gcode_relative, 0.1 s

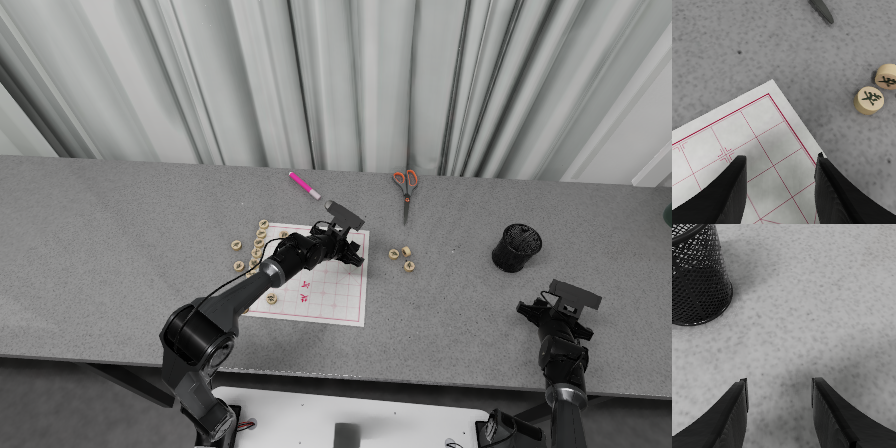R 256 -414 78, 70 -29 -65, -38 -93 1, 36. L 392 40 81, 55 -40 -74, -59 -81 0, 36. Camera -116 43 905, 56 3 -82, 6 -100 0

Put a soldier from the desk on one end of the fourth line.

T1 G91 G1 X0.0 Y0.0 Z0.0 A0.0 B0.0 C0.0 S35.8
T2 G91 G1 X4.3 Y-22.4 Z-5.5 A0.0 B0.1 C-1.7 S35.6
